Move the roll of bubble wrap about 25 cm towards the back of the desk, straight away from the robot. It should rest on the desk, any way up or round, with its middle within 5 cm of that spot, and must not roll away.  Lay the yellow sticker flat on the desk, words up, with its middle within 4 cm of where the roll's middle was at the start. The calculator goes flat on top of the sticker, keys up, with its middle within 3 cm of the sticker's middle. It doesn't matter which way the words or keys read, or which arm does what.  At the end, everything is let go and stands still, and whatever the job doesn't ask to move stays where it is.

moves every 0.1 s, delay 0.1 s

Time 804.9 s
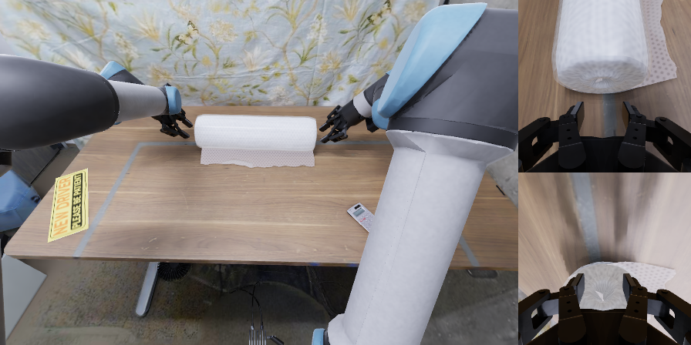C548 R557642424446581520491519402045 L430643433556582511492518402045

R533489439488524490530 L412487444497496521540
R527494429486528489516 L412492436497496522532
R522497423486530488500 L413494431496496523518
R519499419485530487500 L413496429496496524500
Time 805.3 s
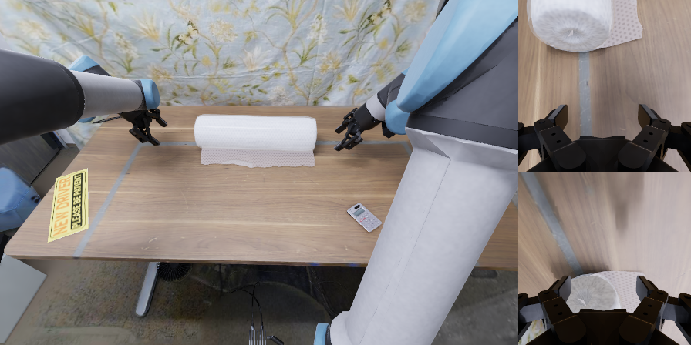C548 R566639410456587521475511404075 L409640421543590510493515401083

R517500417485531487500 L413496428496496524500
R516501416485531487500 L413497428496496524500
R516501416485531487500 L413497427496496524500
R516502415485531487500 L413497427496496524500
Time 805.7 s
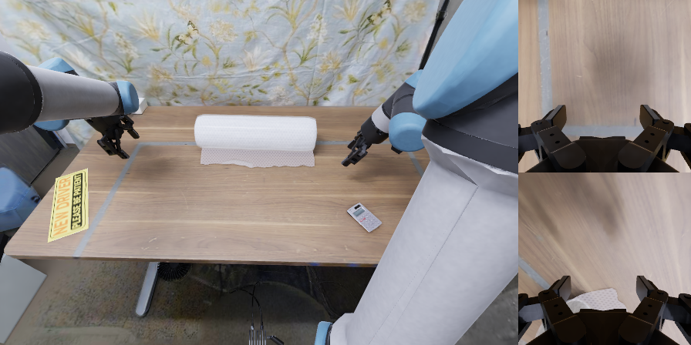C548 R570639388472594519449502414075 L386640402521597507494509401085

R516502415485531487500 L413497427496496524500
R515502417485531487500 L415497429497496524500
R515502418486530487500 L417497431497496524500
R513501426487527488500 L424496437497497522500
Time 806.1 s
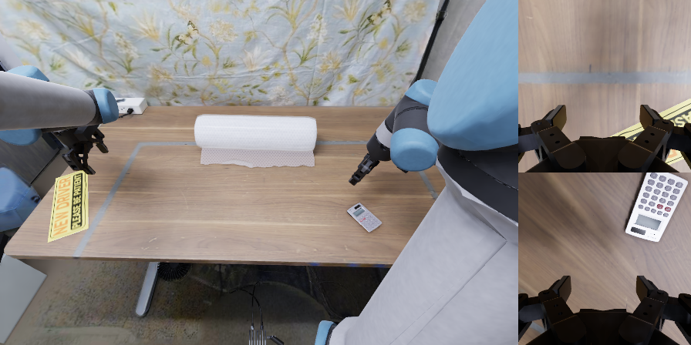C548 R573640370485598512431499427075 L368640387504600505495505400085

R512501432488525490500 L431496443497497520500
R510501443490521491500 L442496452498498516500
R508501453491517493500 L452496460498498513500
R506500465494512495500 L465496471499498510500
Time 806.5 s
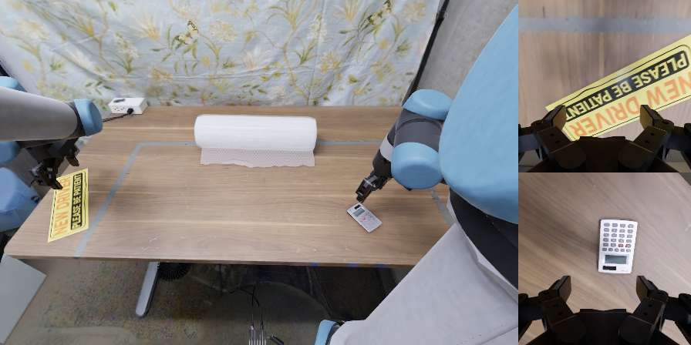C548 R577640352497600503416499445075 L349640371486599502497501400085

R504500476496509496500 L476496480499499507500
R503500485497505498500 L485497488500499504500
R502500491498503499500 L491497493
R501500495 L495497496
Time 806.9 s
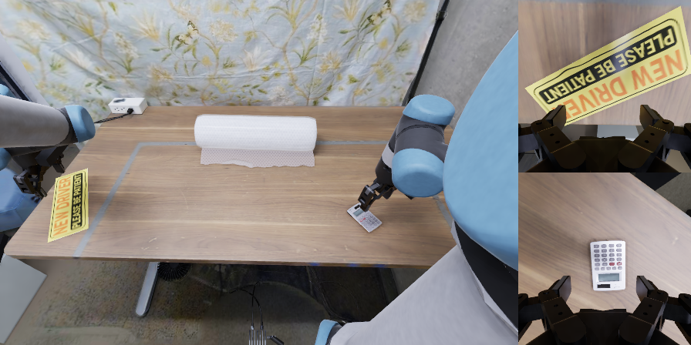C548 R577640347500600500413500450075 L344640367481598501498500400085

R501500497 L497497498
L499496499
L499497500
L500497500
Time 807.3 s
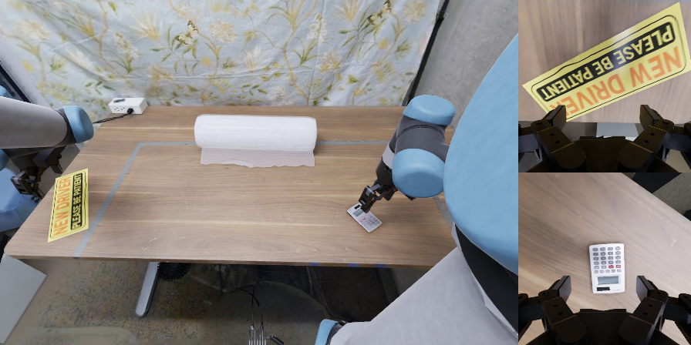C548 R578640346500600499413500451075 L343640366481598501498500400085

hold
hold
hold
hold
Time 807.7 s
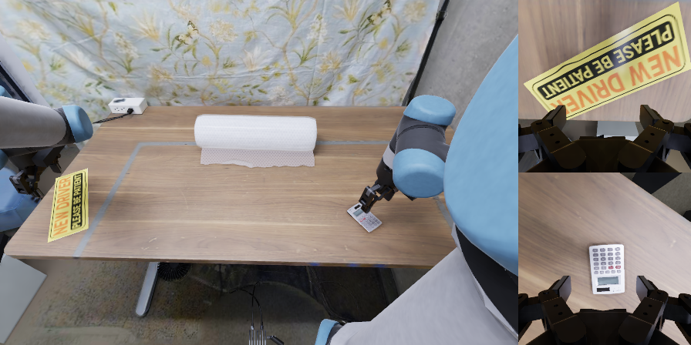C548 R578640346500600499413500451075 L343639366480598501498501400085

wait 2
R498506501 L499510500
R497513501500498500500 L498518500500499500500
R496522502500496500500 L496530500500497500500
R495530502500495500500 L495540500500496500500
R495533501500495500500 L495544500501496500500
R495534501500496500500 L495545500501496500500
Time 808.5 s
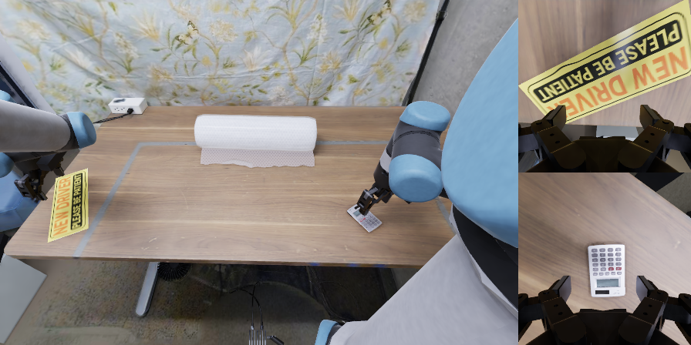C548 R577645346500600499414500449075 L342646366480598501501501400085

R496532501500497500500 L496542499
R497529501 L497539499
R498525500 L498534499
R498521500 L498529498
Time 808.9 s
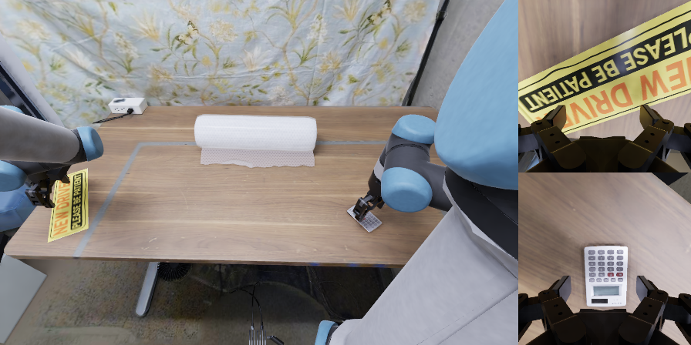C548 R577652347500600500415500447075 L341654367480598502503502400085

R498517500 L499523498
R498513500 L499519498
R498509500 L500514499
R499506500 L500510499
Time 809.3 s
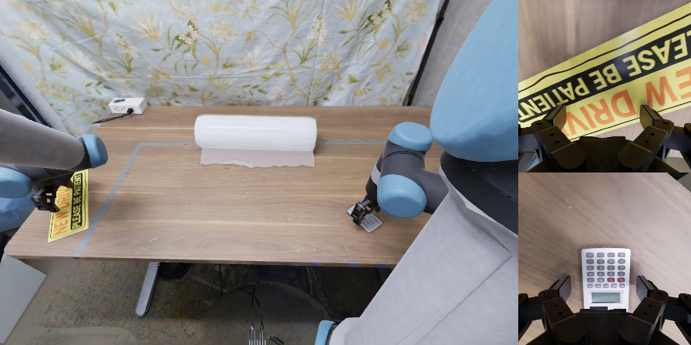C548 R576656347500600500415500447075 L341659367480598502503503400085

R499504500 L500507499
R499502500 L500506498
L500505498
L500505498
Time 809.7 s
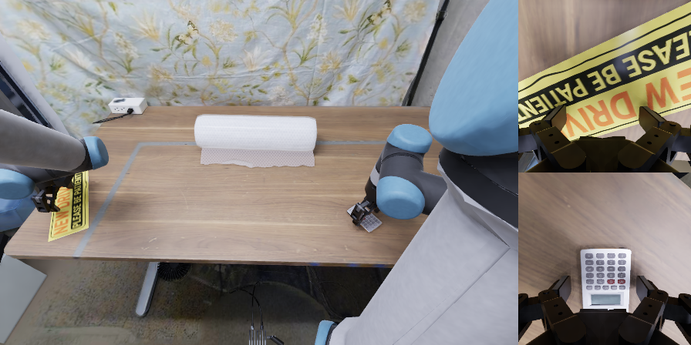C548 R576657347500600500415500447075 L341660367480598502503503400085

L500505498
L500505498
L500505498
R500500500500500500491 L505505498
R500500500500500500491 L510505497
R500500500500500500481 L520505497
R500500500500500500481 L528505496
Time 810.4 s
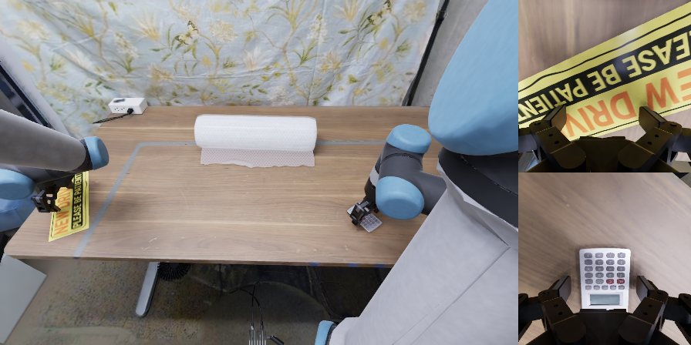C548 R576657347500600499415500447071 L342660367480598502503503400085

R500500500500500500463 L537505496
R500500500500500500464 L542504496
R500500500500500500472 L545504496
R500500500500500500474 L547503496
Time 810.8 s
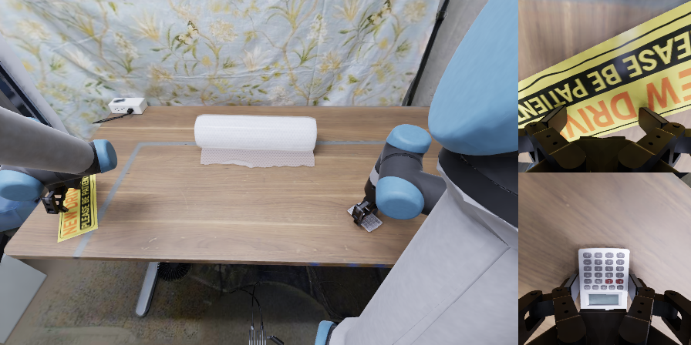C548 R576657347500600499415500447054 L349660366480598502503503400085

R500497499500500500477 L548503496
R500496499500500500478 L548502497
R500495499500500500478 L548502497
R500495499 L548502497
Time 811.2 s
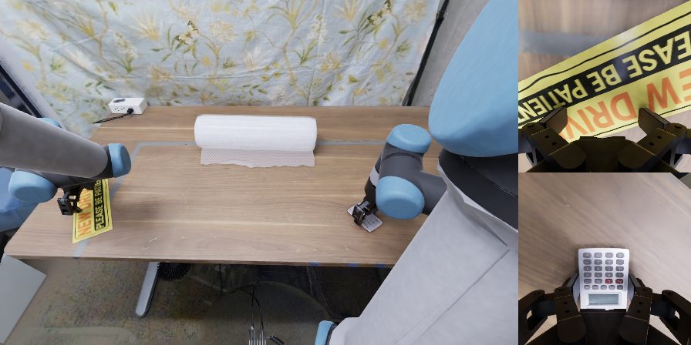C548 R576657346500600499415500447053 L361661365480598502503502400085

R500494500 L548502497
R500494500 L548502497
R501492501 L548501496
R501491501 L547501496
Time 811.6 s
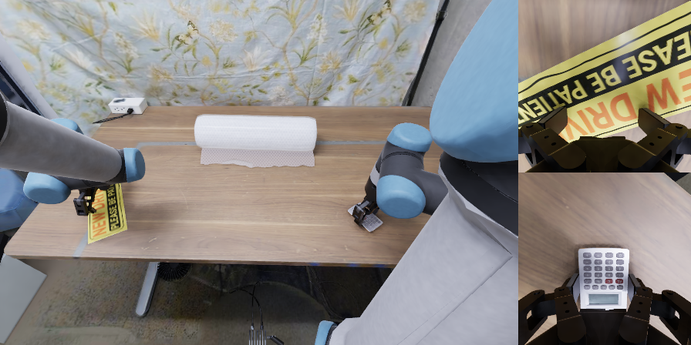C548 R576656346500600499415499447053 L373661365480598502503502400085

R501490502 L547501496
R501490502 L547501497
R501489503 L547501497
R500489503 L548501497
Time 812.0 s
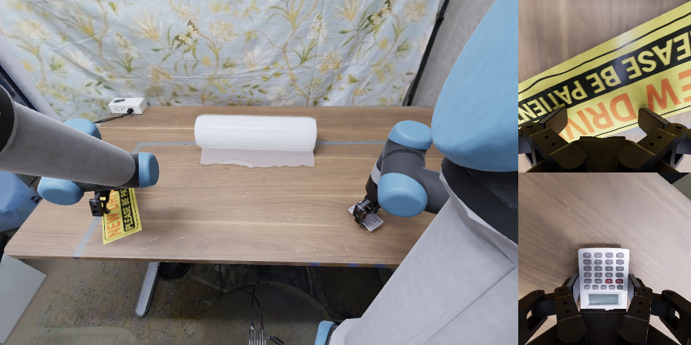C548 R576654346500600499415499447053 L382661364480598502503502400085

R500489504 L548501497
R500489504 L548501496
R500490505 L547501496
R500490505 L547501496
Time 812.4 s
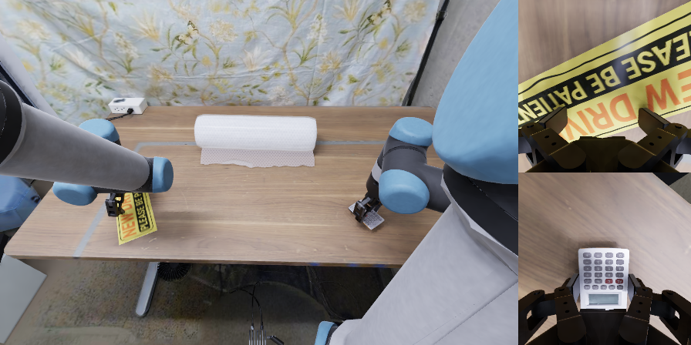C548 R576652346500600499415499447053 L394661364480598502503503400085

R500490505 L547502496
R499490505 L547502496
R499490506 L547502496
R499490506 L548501496
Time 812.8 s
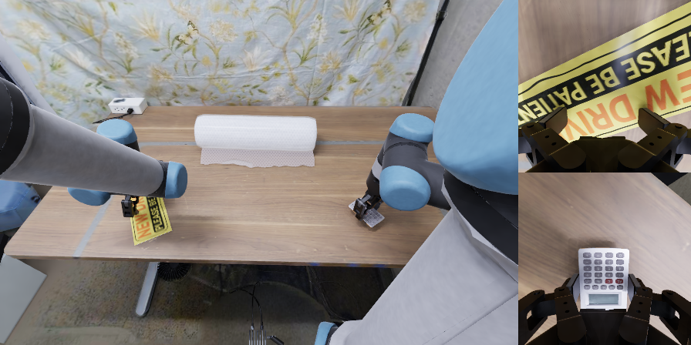C548 R575650347500600499415499447053 L406661363480598502503503400085

R498490507 L548501496
R498491507 L548501496
R498491508 L548501496
R498492508 L547501496
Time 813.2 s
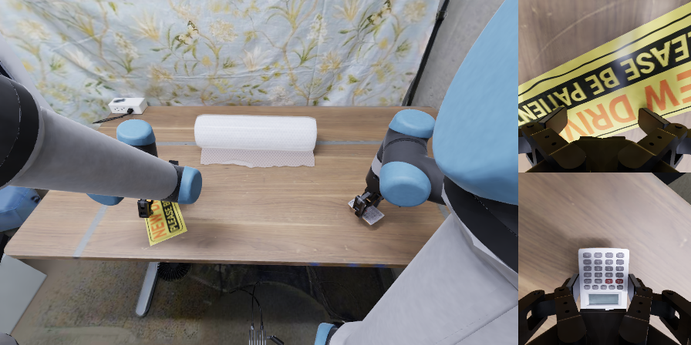C548 R575649348500600499415499447053 L417661362480598502503503400085

R498492508 L547502495
R498493508 L547502495
R498493509 L548502495
R497494509 L548501495
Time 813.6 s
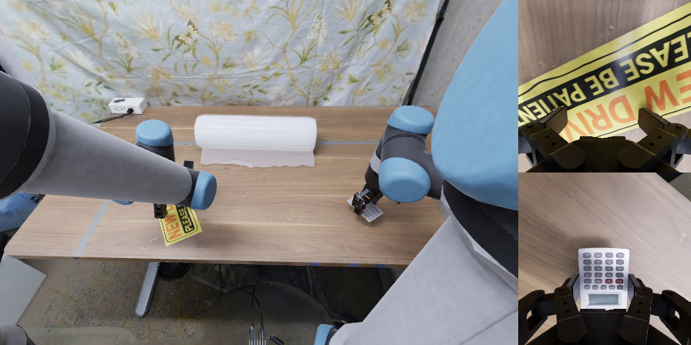C548 R574648349500600499415499447053 L427661362480598502503503400085

R497494509 L548501496
R497495509 L547501496
R497496509 L547501496
R497497509 L548501496
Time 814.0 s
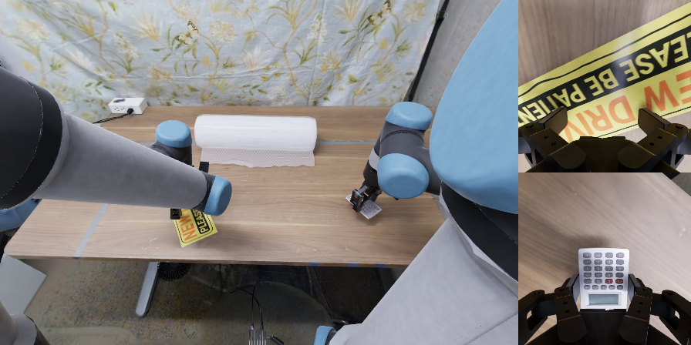C548 R573646351500600499415499447053 L439661361480598502503503400085

R497497509 L548501496
R497498509 L548501497
R497498509 L548501497
R497498509 L548501497
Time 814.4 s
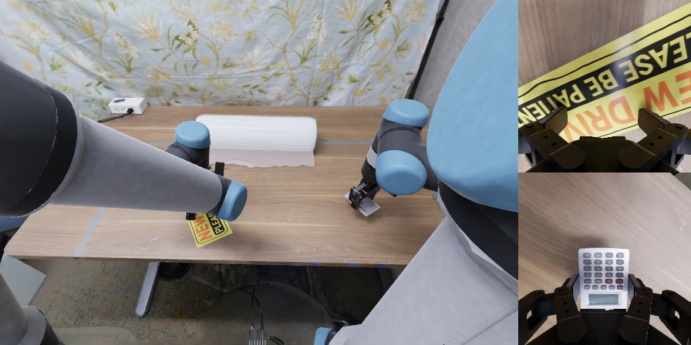C548 R572646353500600499415500447053 L449661360480598502503503400085

R496498509 L548501497
R496498509 L548502497
R496498509 L548502497
R497499509 L548502496
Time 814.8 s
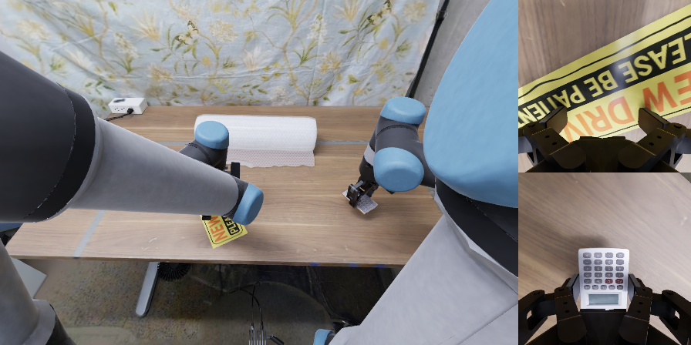C548 R571646355500600499415500447053 L460660360480598502503503400085

R497499509 L548502496
R497499509 L548502496
R497499509 L548502496
R497499509 L548502496
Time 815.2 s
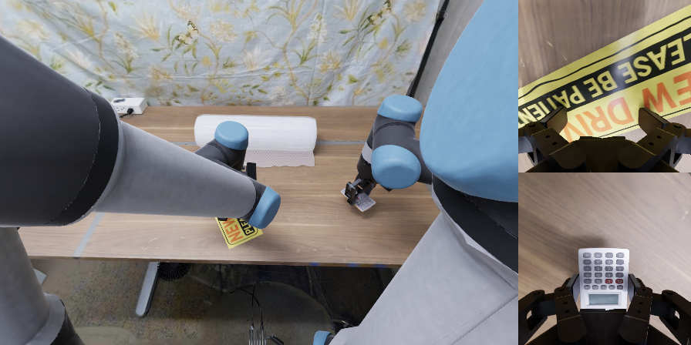C548 R571646356500600499415500447053 L471660359480598502503503400085

R497499508 L548502496
R497499508 L548503496
R497498507 L545503497
R498498506 L541503497
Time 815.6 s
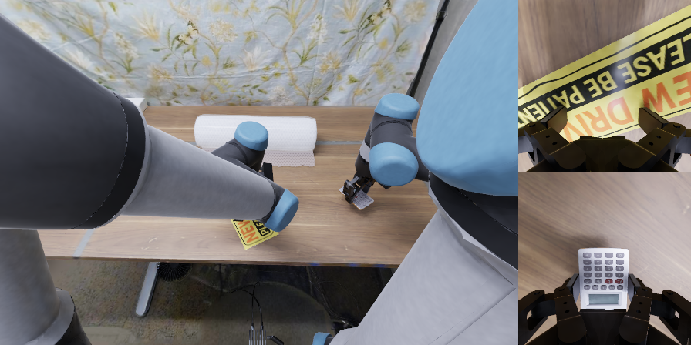C548 R570646358500600499415500447053 L482660359480598502503503400085

R499498505 L533503497
R499499504 L526502497
R500499503 L518502498
R500499502 L511502498
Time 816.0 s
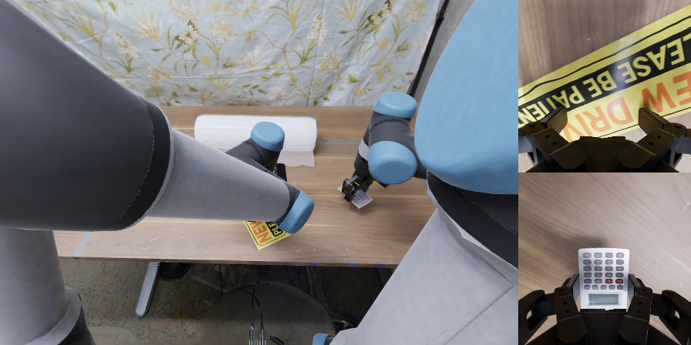C548 R569646359500600499415500447053 L490660358480598502503503400085

L507503499
L504503499
L503503499
L502503499
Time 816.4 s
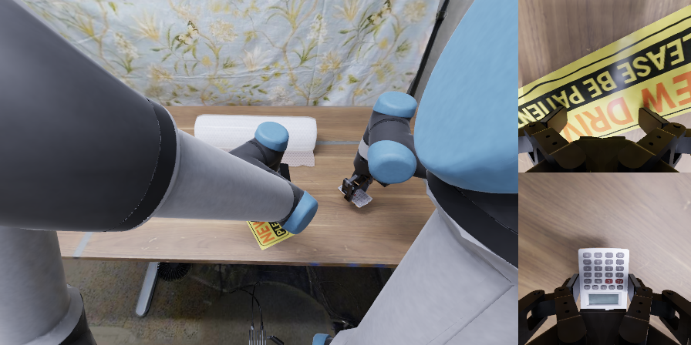C548 R569645359500600499415500447053 L492660358480598502503503400085

L502502499
L502502499
L502502499
R494500500 L502491499
R488500500 L502479499
R476500499 L493460498
R466500499 L484443497499500499500
R452500499 L459444495499500497500
R441500499 L435450493499500494500
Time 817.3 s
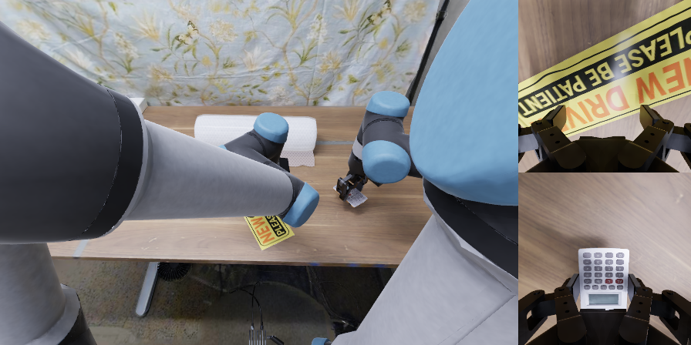C548 R564645360500600499415500447053 L490653358480598502503502400085

R428500498 L414460490499500493500
R418500498 L401469488499500492500
R411500498 L394474487499500491500
R406500498 L391477487499500491500
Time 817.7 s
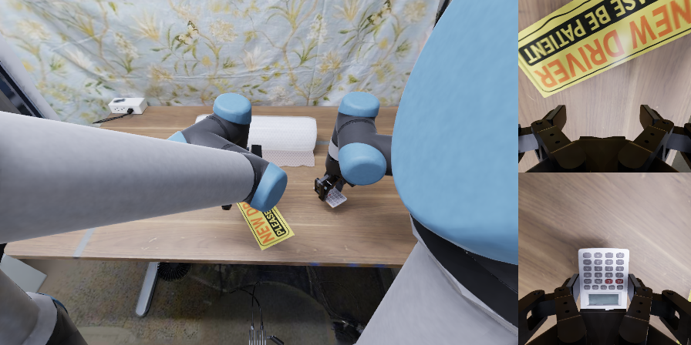C548 R548645359500600499415500447053 L472642356485599501503501400085

R404500498 L392479487500500491500
R403500498 L394480487500500491500
R407500498 L403482488500500492500
R411500498 L412483489500500493500
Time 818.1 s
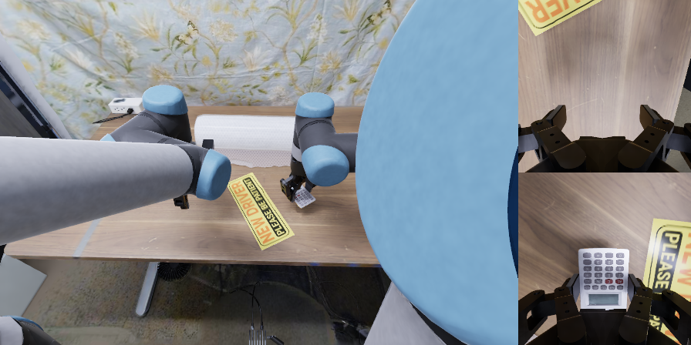C548 R525645359500600499415500447053 L446636353493600500503500400085

R420504498 L427486490500500494500
R428507498 L439488491499500495500
R443516498 L456492493499500496500
R456523499 L469494496
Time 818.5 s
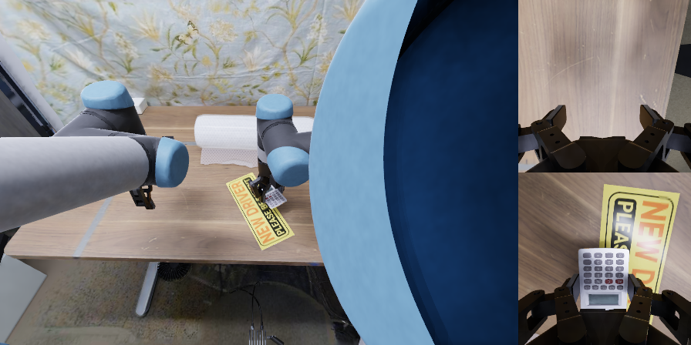C548 R506646359500600499415500447053 L427633351498600500503500400085

R471527499 L482496498
R481528500 L490497499
R490523500 L495498500
R494517500 L498498501
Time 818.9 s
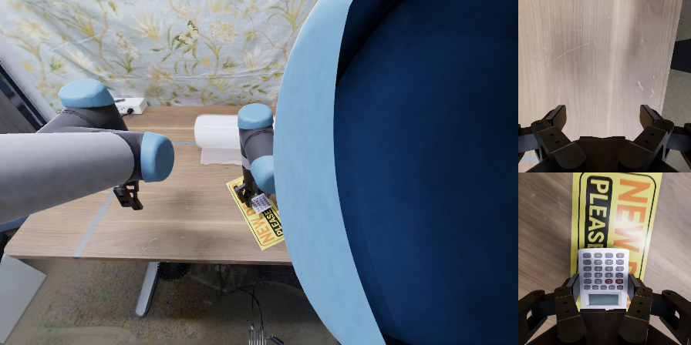C548 R497652359500600499415500447053 L422632350499600499503499400085

R497511500 L499499501
R499507500
R500504499
R500503499
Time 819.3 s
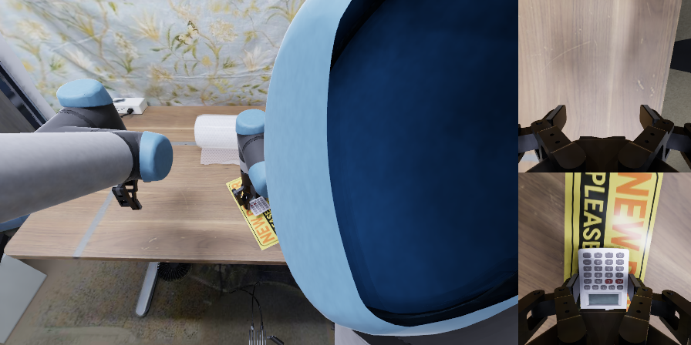C548 R496655359500600500415500447053 L421632350500600499503499400085

R500502499
hold
hold
hold
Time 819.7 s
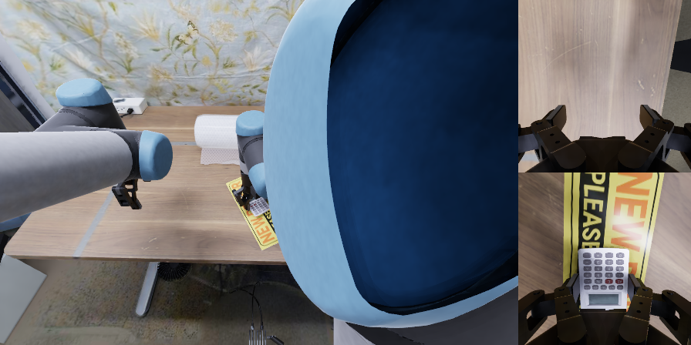C548 R496655359500600499415500447053 L421632350500600500503500400085

R500499499500500500522
R500499500500500500522
R500498500500500500522
R500498500500500500522
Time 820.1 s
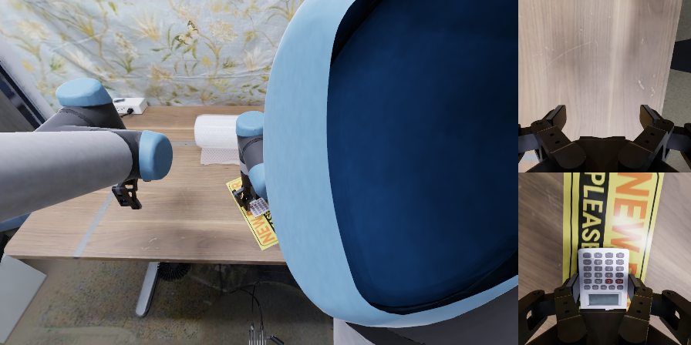C548 R496656359500600499415500447057 L421632350500600499503499400085

R500490500500500500518
R500482500
R500466501
R500453502
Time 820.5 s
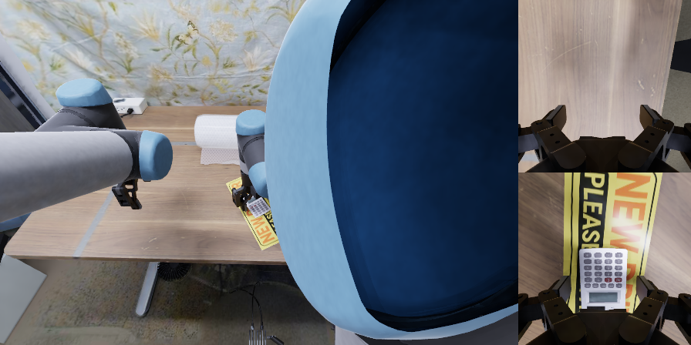C548 R496654358500600499415500447075 L421632350500600499503499400085

R500446502
R500442502
R500447502
R500453502
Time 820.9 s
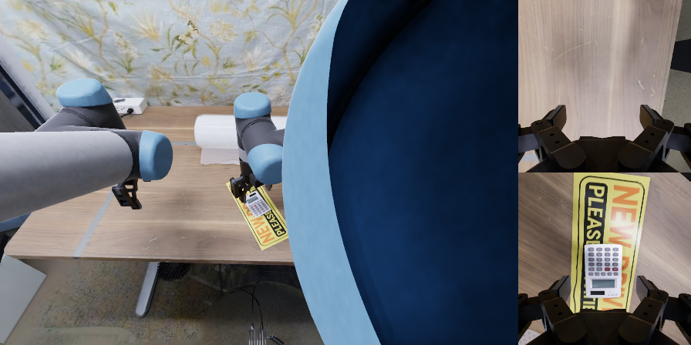C548 R496643358500600499415500447075 L421632350500600499503499400085

R500464502
R500474502
R500483502
R500489502
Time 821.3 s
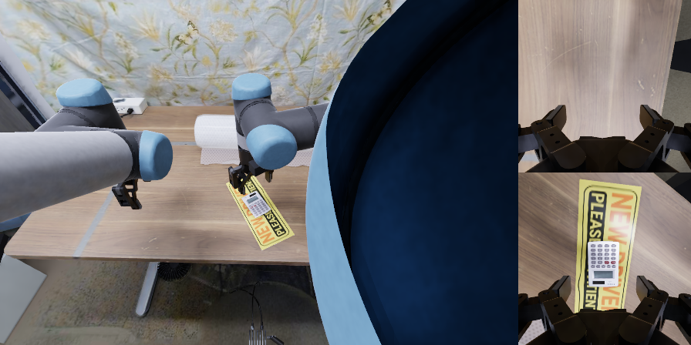C548 R496634358500600499415500447075 L421632350500600499503499400085

R500493502
R500495502
R500497502
R500498502
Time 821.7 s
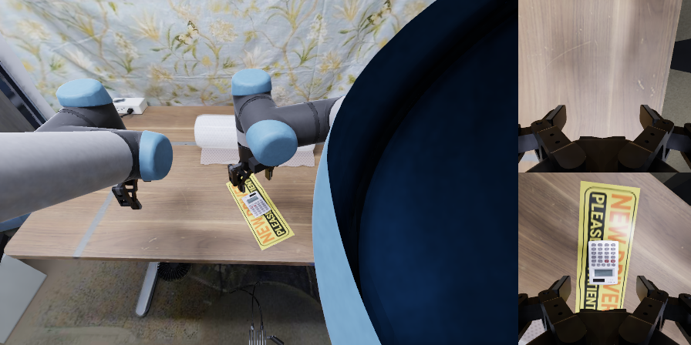C548 R496632358500600499415500447075 L421632350500600499503499400085

hold
hold
hold
hold
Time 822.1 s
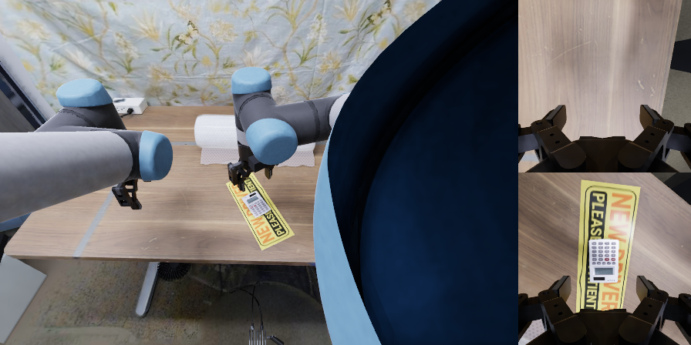C548 R496631359500600499415500447075 L421632350500600499503499400085

hold
hold
hold
hold
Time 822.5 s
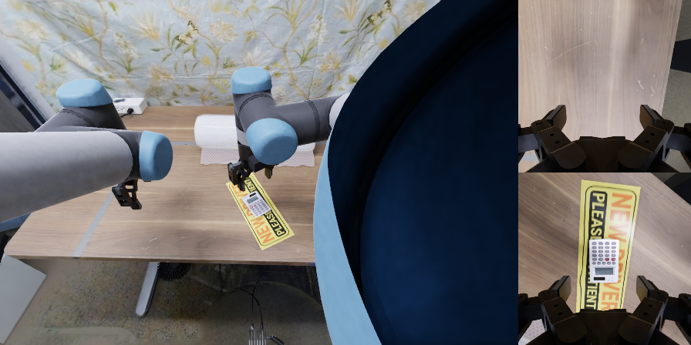C548 R496631359500600499415500447075 L421632350500600499503499400085

hold
hold
hold
hold
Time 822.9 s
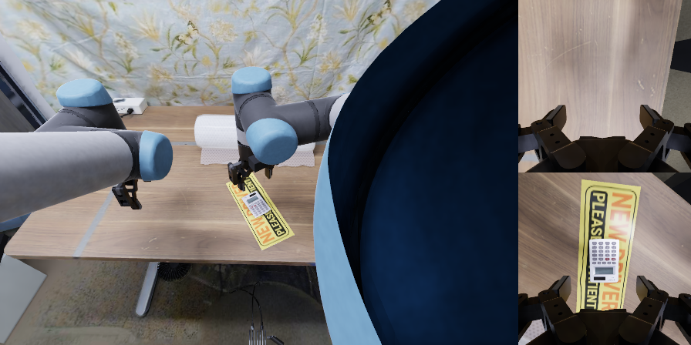C548 R496631359500600500415500447075 L421632350500600499503499400085

hold
hold
hold
hold
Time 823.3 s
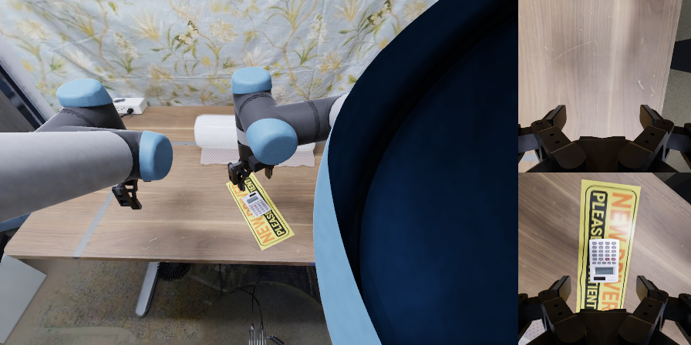C548 R496631359500600500415500447075 L421632350500600499503499400085

done
